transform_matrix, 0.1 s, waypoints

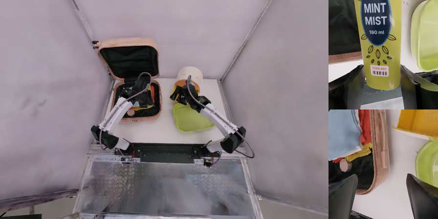R 325 -52 262, 72 38 -59, 0 -84 -54, 67. L 280 133 249, 47 -25 -85, 11 -93 34, 44. Camera -165 19 969, 49 1 -87, 2 -100 0
right matrix: 0.696 0.000 0.718 0.325 -0.388 -0.841 0.376 -0.052 0.604 -0.541 -0.586 0.262; gripper: 0.067
left matrix: 0.876 0.114 0.468 0.280 0.256 -0.933 -0.251 0.133 0.409 0.340 -0.847 0.249; gripper: 0.044

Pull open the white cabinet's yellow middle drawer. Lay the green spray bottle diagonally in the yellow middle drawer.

right matrix: 0.745 0.010 0.667 0.324 -0.408 -0.784 0.468 -0.044 0.527 -0.621 -0.580 0.270
left matrix: 0.873 0.076 0.481 0.283 0.281 -0.886 -0.370 0.095 0.398 0.458 -0.795 0.261; gripper: 0.000
